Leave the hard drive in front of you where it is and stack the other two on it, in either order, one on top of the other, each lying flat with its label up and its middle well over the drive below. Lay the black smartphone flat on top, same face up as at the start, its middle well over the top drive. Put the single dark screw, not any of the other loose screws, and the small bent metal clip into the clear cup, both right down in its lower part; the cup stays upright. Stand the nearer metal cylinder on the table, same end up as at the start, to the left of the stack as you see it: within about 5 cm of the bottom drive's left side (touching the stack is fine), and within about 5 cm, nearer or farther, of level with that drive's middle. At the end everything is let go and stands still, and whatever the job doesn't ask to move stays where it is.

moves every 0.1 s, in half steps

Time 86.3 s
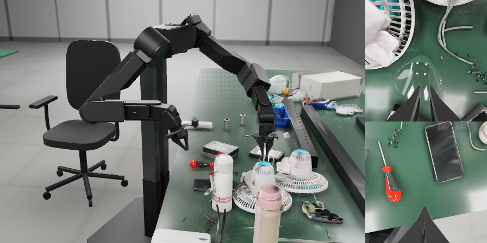C520 R505674640544589487471500404000e409627630 L589685647499598482400500504013e590606728

L522478574493516504500
L522488579495516503500
L519490573492518502500e517494583
L517492579494520501500e513492583
L515494555495508503500
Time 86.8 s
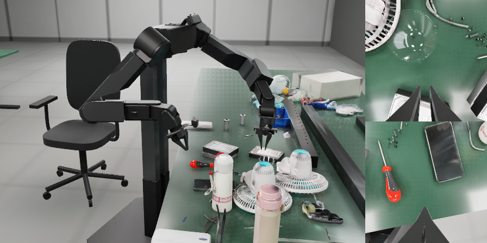C520 R505674640544589487471500404000e408627630 L592684665492597478402497521013e594604746

L516498557496510502505
L507498563495518503505
L518500585496516502500
L523500567498508501500
L517498561498510501500
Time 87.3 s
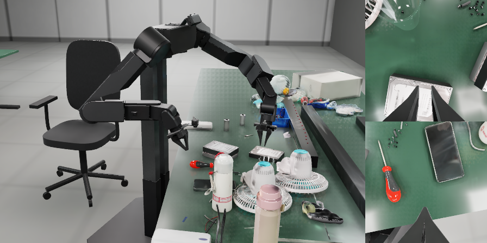C520 R505674640544589487471500404000e409627630 L592685678486596475406495535017e596602758

L511494566495518503500
L519498587496518502500
L527496567499508498500
L522492556497508499500e498486546
L515490560494518501500e497486551
